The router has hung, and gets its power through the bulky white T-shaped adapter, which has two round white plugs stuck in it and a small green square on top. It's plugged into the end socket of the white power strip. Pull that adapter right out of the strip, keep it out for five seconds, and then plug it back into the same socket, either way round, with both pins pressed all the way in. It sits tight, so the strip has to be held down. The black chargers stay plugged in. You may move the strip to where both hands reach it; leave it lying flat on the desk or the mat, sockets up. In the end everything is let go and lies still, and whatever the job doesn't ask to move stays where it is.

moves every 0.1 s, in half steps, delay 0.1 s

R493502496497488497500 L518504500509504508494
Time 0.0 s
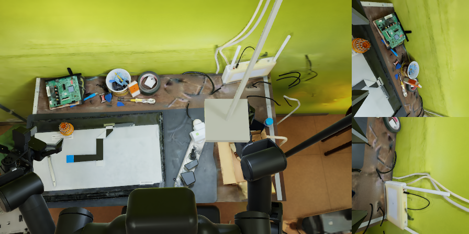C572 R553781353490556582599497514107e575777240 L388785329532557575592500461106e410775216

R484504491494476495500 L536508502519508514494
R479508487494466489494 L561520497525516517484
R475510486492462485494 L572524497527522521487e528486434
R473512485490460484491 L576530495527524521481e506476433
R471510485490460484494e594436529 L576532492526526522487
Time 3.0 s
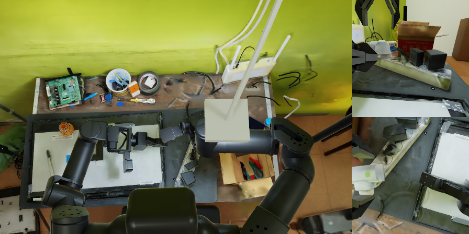C572 R517808331502600505463496593067e587728297 L497819323594533492466594499000e412770270

R503520503495492482500 L543514493511532496500e523460576
R502510504498498490500 L515516498506518502500
R502502504 L506506500502506504500
hold
hold
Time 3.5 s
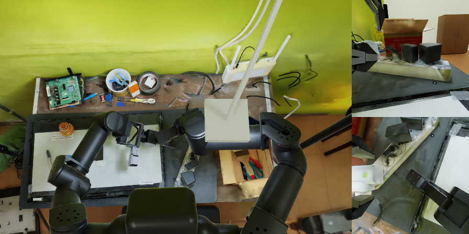C572 R517810331508600503461500592067e582727300 L501821323592534483466594506000e416766280

hold
R510508501 L511502499
R518514500 L521504497
R520532499 L534510495
R515548498498498499500 L541518493
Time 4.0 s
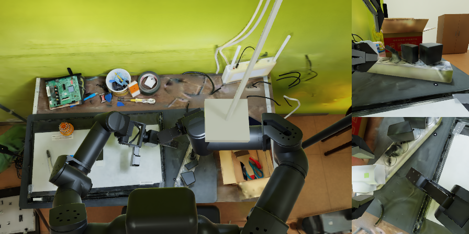C572 R520814332508600504460499592067e583728299 L505822322593534483466594506000e419767280

R511556496 L546522490
R508556497 L545522489
R503544497 L545520489e523500507
R503534497 L545518489e523498510
R498518499500498500460 L535514491
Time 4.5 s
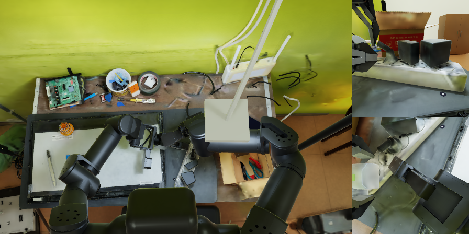C572 R521823332508600504460500592067e583732298 L516826320593534483466594505000e425768280

R500508497500498500460 L527508494
R498504499500500500460 L513508498
R498502499500500500460 L504512501
R498502499500500500460 L497518497
R498502499499500502460 L494520495
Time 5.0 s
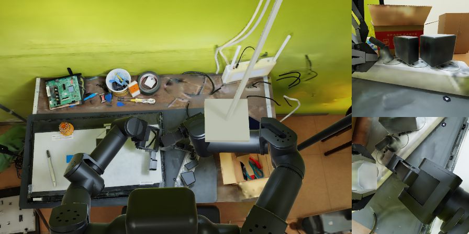C572 R522824332508600504460500591048e583733298 L519829319593534483467594506000e428768281

L491520492
L489526491
L488526489
L488526489e493496505
L488526489500502506500e493496505
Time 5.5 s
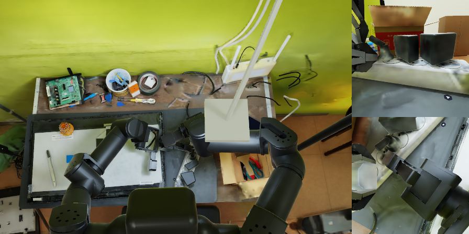C572 R521824332508600503460500592048e583733298 L519829319594530484470595505000e428768281

L488526489501502508500
L487526491501502508500
L487526491499502507500
L487526491499502507500
L487526491501502508500
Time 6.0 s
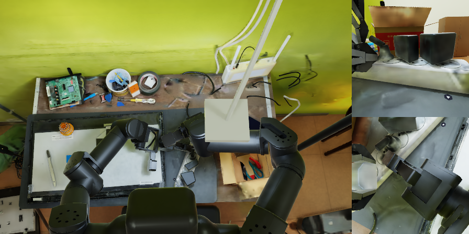C572 R521824332508600503460500592048e583733298 L519829319594530484471595506000e427767282

L487526491501502508500
L487526491501502508500
L487526491501500508500
L487526491501500508500
L487526491499500507500
L487526491498502509500
